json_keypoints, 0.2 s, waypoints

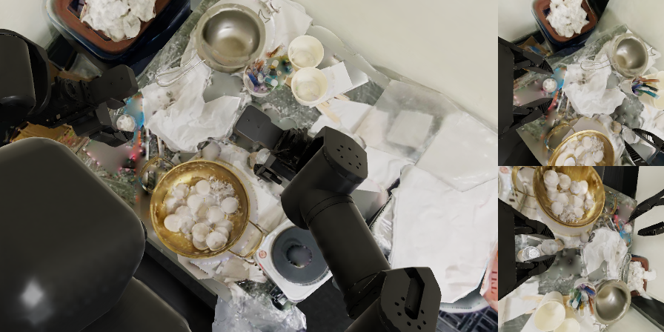R 383 -12 57, -6 35 -93, 98 18 1, 38. L 264 252 42, 31 -20 -93, -54 -84 0, 57. Camera 133 -174 1351, 16 14 -98, 64 -77 0
{"right": {"points": [389.6, -53.8, 169.1, 354.2, -16.9, 56.8, 410.9, -6.5, 57.1]}, "left": {"points": [227.5, 275.7, 153.9, 243.7, 219.7, 42.2, 284.9, 284.2, 42.1]}}

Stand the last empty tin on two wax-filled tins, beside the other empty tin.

{"right": {"points": [389.4, -56.2, 168.2, 356.2, -18.8, 56.0, 408.1, -9.9, 55.9]}, "left": {"points": [228.0, 275.2, 154.7, 243.9, 218.8, 43.1, 285.6, 283.9, 42.9]}}
